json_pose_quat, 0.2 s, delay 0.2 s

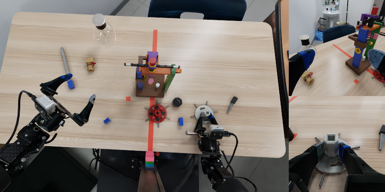R 247 -223 24, 97 1 -24, 1 -100 -1, 22. L 281 212 232, 79 -61 2, -61 -80 -1, 92. Camera 143 19 762, 22 1 -98, 6 -100 0
{"right": {"position": [0.247, -0.223, 0.024], "rotation": [0.007, -0.788, 0.002, -0.616], "gripper": 0.022}, "left": {"position": [0.281, 0.212, 0.232], "rotation": [0.225, 0.663, -0.228, 0.676], "gripper": 0.092}}

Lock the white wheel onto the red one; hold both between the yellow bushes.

{"right": {"position": [0.239, -0.224, 0.046], "rotation": [0.009, -0.789, 0.002, -0.614], "gripper": 0.000}, "left": {"position": [0.271, 0.196, 0.214], "rotation": [0.233, 0.676, -0.243, 0.655], "gripper": 0.084}}
